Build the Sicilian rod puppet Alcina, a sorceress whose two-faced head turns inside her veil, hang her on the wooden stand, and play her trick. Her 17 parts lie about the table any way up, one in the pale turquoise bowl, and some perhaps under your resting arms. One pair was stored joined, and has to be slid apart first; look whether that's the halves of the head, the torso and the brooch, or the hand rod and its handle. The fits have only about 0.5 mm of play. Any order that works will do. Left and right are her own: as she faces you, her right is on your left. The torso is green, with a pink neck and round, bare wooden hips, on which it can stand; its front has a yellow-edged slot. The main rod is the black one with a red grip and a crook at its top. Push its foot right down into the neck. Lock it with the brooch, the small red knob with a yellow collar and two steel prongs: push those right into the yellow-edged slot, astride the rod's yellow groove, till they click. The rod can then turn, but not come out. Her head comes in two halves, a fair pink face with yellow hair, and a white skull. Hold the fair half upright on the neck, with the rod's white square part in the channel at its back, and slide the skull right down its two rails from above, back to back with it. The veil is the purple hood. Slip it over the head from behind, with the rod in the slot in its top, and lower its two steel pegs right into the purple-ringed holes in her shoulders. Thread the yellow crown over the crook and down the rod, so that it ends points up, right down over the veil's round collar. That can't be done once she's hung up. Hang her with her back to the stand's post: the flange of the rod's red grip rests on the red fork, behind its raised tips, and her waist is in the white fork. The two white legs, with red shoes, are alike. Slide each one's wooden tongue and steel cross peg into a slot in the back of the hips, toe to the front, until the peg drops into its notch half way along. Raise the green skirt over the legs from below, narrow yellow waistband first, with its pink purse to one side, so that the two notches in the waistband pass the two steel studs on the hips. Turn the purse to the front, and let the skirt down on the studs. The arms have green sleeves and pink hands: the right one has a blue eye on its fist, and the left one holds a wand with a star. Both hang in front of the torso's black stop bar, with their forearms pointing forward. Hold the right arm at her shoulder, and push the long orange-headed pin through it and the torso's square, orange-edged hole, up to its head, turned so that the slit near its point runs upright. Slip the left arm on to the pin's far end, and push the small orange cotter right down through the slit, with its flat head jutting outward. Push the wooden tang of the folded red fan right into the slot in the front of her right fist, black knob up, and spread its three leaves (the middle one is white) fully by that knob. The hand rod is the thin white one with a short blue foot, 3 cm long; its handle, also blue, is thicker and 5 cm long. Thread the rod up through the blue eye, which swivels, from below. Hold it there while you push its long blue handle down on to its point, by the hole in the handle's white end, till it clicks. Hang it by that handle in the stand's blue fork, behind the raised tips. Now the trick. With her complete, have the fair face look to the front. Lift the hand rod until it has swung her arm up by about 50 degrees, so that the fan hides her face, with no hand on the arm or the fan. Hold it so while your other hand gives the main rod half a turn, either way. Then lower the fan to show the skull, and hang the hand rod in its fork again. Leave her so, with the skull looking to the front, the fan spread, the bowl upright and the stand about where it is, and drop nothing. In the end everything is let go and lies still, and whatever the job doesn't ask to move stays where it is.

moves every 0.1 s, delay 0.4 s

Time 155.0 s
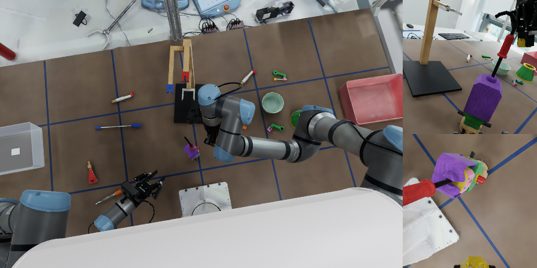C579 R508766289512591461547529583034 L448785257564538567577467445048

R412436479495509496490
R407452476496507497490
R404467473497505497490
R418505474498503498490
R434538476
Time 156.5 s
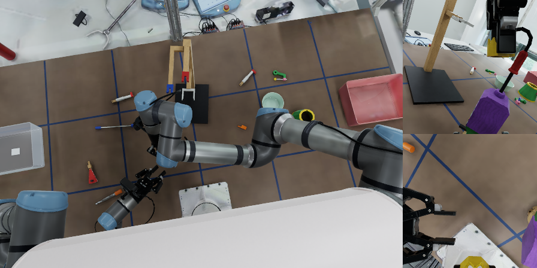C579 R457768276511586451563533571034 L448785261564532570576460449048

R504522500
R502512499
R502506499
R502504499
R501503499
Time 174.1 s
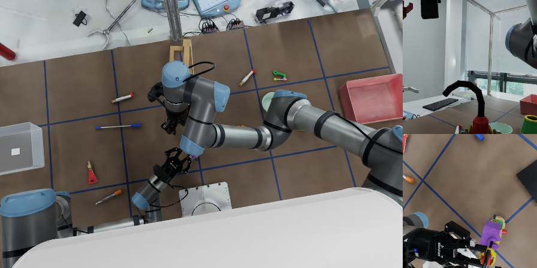C579 R472731298493595471563527573048 L483768284568500573573497432033

L500522500501508500490
L500514500500505500490
L500508500
L500504500
hold
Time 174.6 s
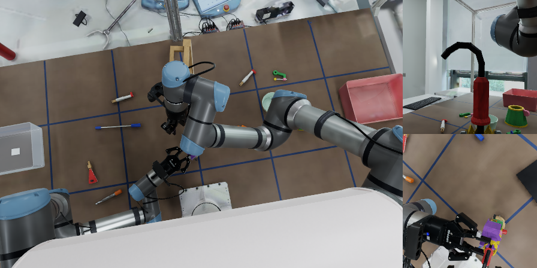C579 R472731298493595471563527573048 L483779284578499562562499422033

hold
hold
hold
hold
L500501500
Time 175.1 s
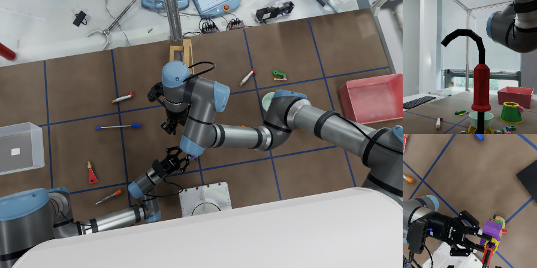C579 R472731298493595471563527573048 L483782284580499559559499420033

hold
L500503500
L500503500
L500503500
L500504499
L500503499
L500503499
L500503499
L501503499
L501504499
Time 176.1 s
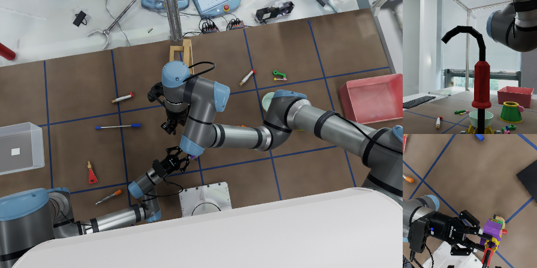C579 R472731298493595471563527573048 L483783284580499559559498420033

L501503499
L501503499
L500503499
L500503499
L500503499
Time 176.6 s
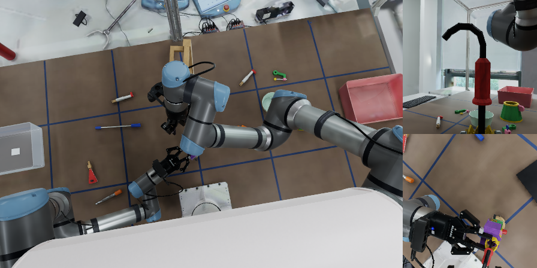C579 R472731298493595471563527573048 L483784284580499559559498420033

L501504499
L501503499
L501503499
L501503499
L500503499
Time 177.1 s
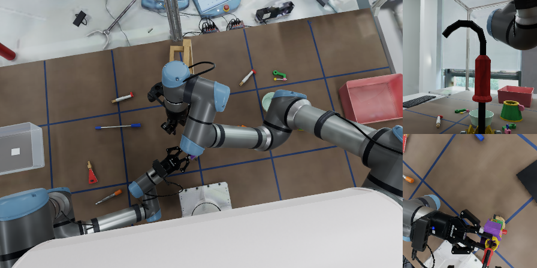C579 R472731298493595471563527573048 L483785285580499559559498420033

L500503499
L500503499
L501503498
L501502498
L501502498
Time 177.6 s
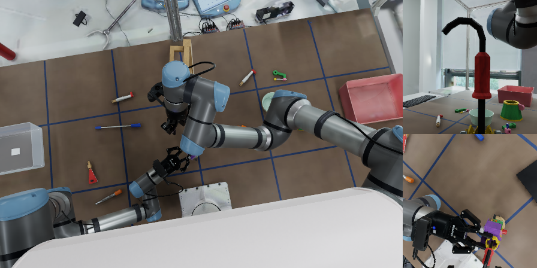C579 R472731298493595471563527573048 L483786285580499559559498420033

L501501499
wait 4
L500500500
hold
L500499500
L499498500
L499497500
L499497500
L499497500
L499498500
hold
